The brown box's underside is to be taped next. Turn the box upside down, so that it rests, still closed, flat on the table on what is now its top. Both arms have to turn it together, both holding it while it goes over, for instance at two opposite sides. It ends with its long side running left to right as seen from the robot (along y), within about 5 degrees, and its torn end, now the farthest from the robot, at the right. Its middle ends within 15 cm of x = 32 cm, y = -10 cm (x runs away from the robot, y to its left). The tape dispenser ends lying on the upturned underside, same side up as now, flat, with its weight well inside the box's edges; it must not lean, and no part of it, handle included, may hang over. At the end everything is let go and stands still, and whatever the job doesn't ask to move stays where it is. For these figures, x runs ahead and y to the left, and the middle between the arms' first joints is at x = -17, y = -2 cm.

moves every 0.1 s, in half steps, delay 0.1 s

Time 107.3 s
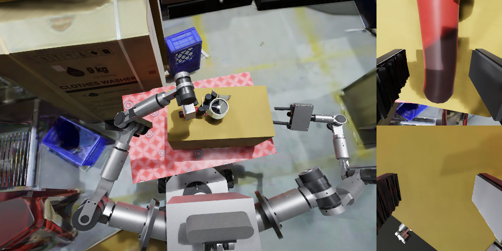C573 R614728331405526517504564423071e680705248 L493696325504600500530499404059e434656301

L482480495
L484480495
L484478495
L482478495
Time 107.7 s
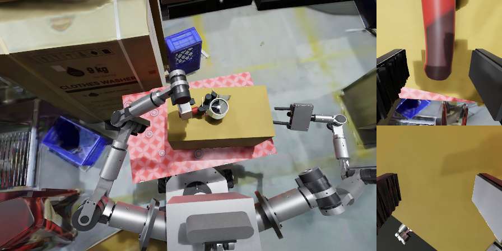C573 R614728331405526517504564423071e680705248 L490692323503600500530499405059e432654302

L488484497
L486486495
L482484493
L480480495
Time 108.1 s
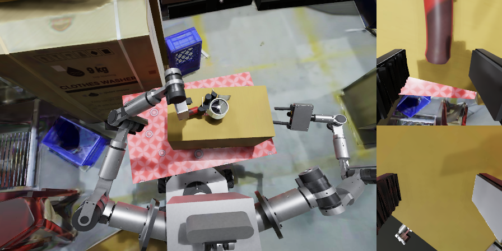C573 R614728331405526517504564423071e680705248 L486688322504600500530499405059e430652302

L480480495
L480482495
L480482493
L480482495
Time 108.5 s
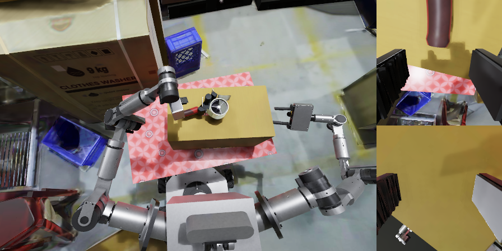C573 R614728331405526517504564423071e680705248 L482684321503600500530499405059e427651302

L486486497
L494494498
hold
hold
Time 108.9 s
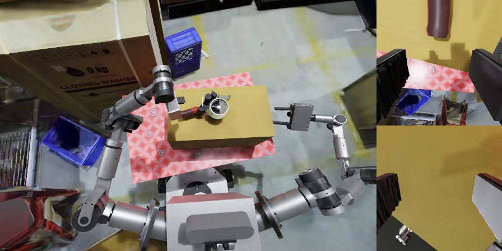C573 R614728331405526517504564423071e680705248 L480682320504600500530499405059e425650303

hold
hold
hold
hold
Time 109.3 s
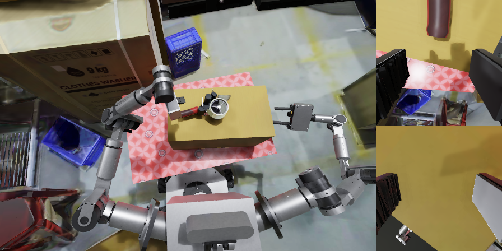C573 R614728331405526517504564423071e680705248 L480682320504600500530499405059e425650303

hold
hold
hold
hold
